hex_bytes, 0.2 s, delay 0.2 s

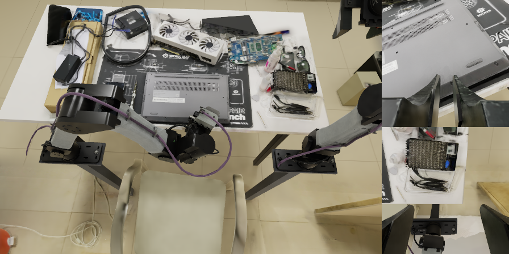R 449 459 500, 3 88 47, 100 -2 -2, 87. L 49 718 373, 36 18 91, 90 19 -40, 16. Camera 773, 1 91 42, 100 -1 0

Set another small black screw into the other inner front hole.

8008008008008008000007F37FB8098147F5809CDA
